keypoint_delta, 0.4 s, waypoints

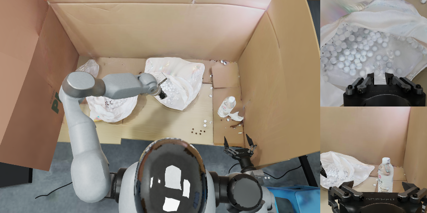R 351 1030 264, -11 28 95, 99 0 11, 102. L 23 1221 561, 32 92 22, 58 -1 -81, 24. Camera 1274, 0 93 37, 100 0 0

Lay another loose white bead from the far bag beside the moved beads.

R500500500500500500500500500 L503534508500500498495499505
